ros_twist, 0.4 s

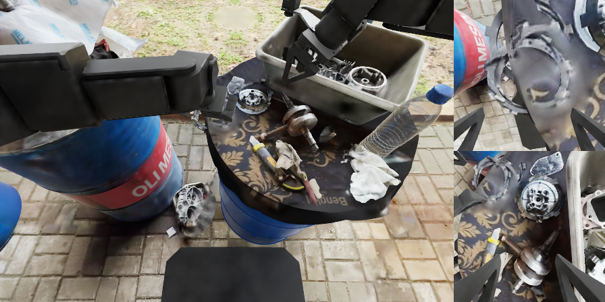R 587 -121 154, 11 36 -93, 76 -63 -15, 63. L 557 77 43, 19 -4 -98, -20 -98 0, 100. Base. Camera 219 25 448, 50 0 -87, 0 -100 0

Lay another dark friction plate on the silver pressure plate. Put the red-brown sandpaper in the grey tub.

right_twist: {linear: {x: -0.131, y: -0.013, z: -0.025}, angular: {x: -0.10, y: -0.06, z: 0.48}}
right_gripper: {position: 0.064}
left_twist: {linear: {x: -0.007, y: -0.003, z: -0.001}, angular: {x: 0.00, y: 0.00, z: -0.02}}
left_gripper: {position: 0.100}
cmd_vel: {linear: {x: 0.000, y: 0.000}, angular: {z: 0.000}}
